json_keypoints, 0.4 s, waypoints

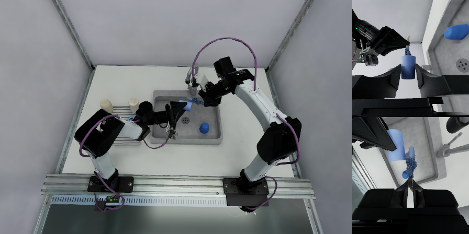R 330 -120 203, 19 55 -82, 95 -31 1, 11. L 314 -23 191, 18 -98 0, 1 0 -100, 42. Camera -169 15 931, 50 0 -86, 1 -100 1
{"right": {"points": [307.0, -185.3, 300.7, 315.1, -115.0, 202.5, 344.7, -124.7, 202.9]}, "left": {"points": [292.8, 94.7, 190.7, 314.4, -23.3, 159.6, 313.9, -23.5, 221.6]}}

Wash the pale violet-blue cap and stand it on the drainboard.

{"right": {"points": [320.6, -150.8, 299.2, 328.2, -81.0, 201.4, 347.7, -85.8, 201.6]}, "left": {"points": [292.8, 94.5, 190.9, 314.3, -23.5, 180.6, 314.2, -23.6, 200.6]}}
